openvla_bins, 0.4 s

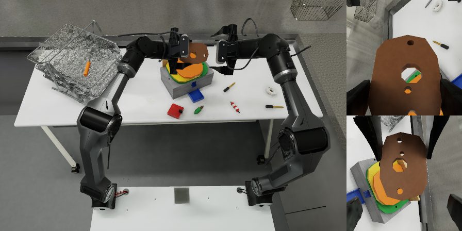R 143 -223 745, -60 -18 78, 2 -98 -20, 96. L 55 -233 795, 73 -13 67, -2 98 21, 76. Camera 895, 1 -49 -87

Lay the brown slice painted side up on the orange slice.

146 153 128 114 121 178 248 123 126 168 84 130 97 168
